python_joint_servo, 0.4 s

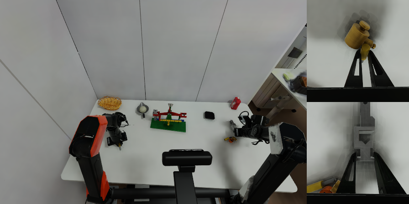R joints -20 112 -51 -4 15 -21, 378 -437 11, 59 4 -80, 6 -100 -1, 26. L joints -8 107 -58 42 -1 -29, 248 302 16, -2 -1 -100, 40 -92 0, 11. Camera -125 74 773, 70 4 -71, 5 -100 -1
right.servo_j([-0.352, 1.956, -0.888, -0.078, 0.255, -0.358])
right.gripper.move(0.026)
left.servo_j([-0.135, 1.870, -1.008, 0.733, -0.018, -0.507])
left.gripper.move(0.011)

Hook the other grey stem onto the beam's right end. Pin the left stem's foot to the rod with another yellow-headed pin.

right.servo_j([-0.356, 1.927, -0.945, 0.015, 0.258, -0.366])
right.gripper.move(0.000)
left.servo_j([-0.133, 1.854, -1.063, 0.808, -0.018, -0.503])
left.gripper.move(0.000)
